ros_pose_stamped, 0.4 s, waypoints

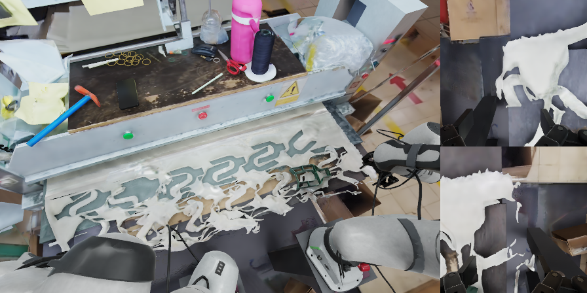R 191 -537 143, -4 1 -100, -100 -2 4, 78. L 198 660 147, 1 0 -100, 100 -1 1, 86. Camera 79 181 1010, 46 -15 -88, -31 -95 0
right_pose: {position: {x: 0.1914, y: -0.5368, z: 0.1431}, orientation: {x: 0.713, y: -0.701, z: -0.018, w: 0.008}}
right_gripper: {position: 0.0785}
left_pose: {position: {x: 0.1980, y: 0.6603, z: 0.1471}, orientation: {x: 0.710, y: 0.704, z: 0.004, w: 0.005}}
left_gripper: {position: 0.0858}

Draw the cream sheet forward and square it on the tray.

right_pose: {position: {x: 0.1922, y: -0.5437, z: 0.1797}, orientation: {x: 0.707, y: -0.707, z: 0.000, w: 0.001}}
right_gripper: {position: 0.0876}
left_pose: {position: {x: 0.1952, y: 0.6721, z: 0.1736}, orientation: {x: 0.706, y: 0.708, z: 0.000, w: 0.000}}
left_gripper: {position: 0.0879}
